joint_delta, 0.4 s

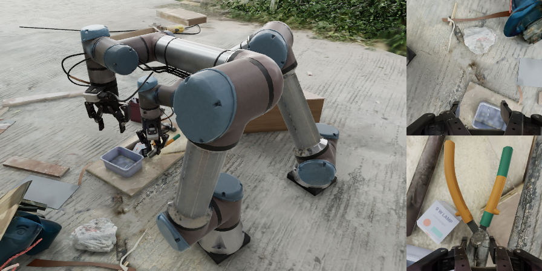R joints 121 -61 95 -124 -91 -90, 471 202 67, 0 0 -100, -84 -53 0, 36. L joints 94 -105 109 -93 -90 55, 369 399 300, 0 -1 -100, 77 64 0, 67. Camera -504 709 845, 66 -52 -54, -61 -79 1

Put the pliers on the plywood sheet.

R501503504494500500464 L500500500500500500501
